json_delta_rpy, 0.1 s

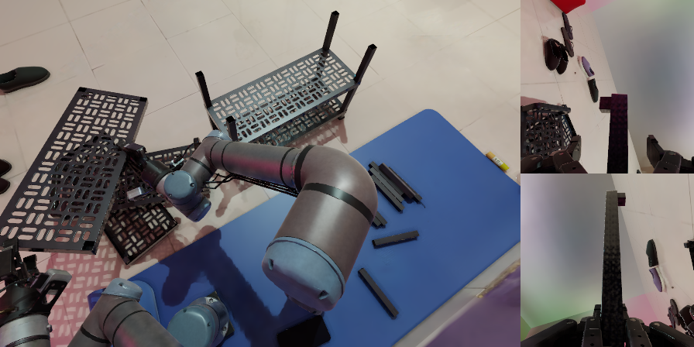R 540 182 301, 92 38 10, -5 36 -93, 22. L 337 442 393, 97 1 -23, 22 -30 93, 76. Camera -2 24 1003, 34 -20 -92, -51 -86 0

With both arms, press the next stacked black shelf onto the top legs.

{"right": {"grip": 0.00}, "left": {"position": {"x": 0.4, "y": -0.8, "z": -0.2}, "rotation": {"roll": 0.2, "pitch": -0.9, "yaw": 0.3}, "grip": 0.87}}
